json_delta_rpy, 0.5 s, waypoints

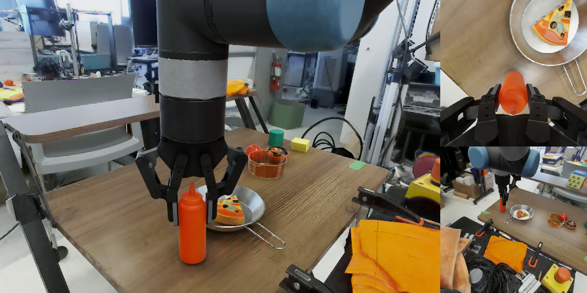R 492 170 77, -1 0 -100, -63 -78 0, 34. Camera 245 400 302, 62 -70 -37, -74 -67 4

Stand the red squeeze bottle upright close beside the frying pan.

{"arm": {"position": {"x": 2.8, "y": 0.7, "z": -0.1}, "rotation": {"roll": 0.0, "pitch": -0.4, "yaw": 0.0}, "grip": 0.07}}
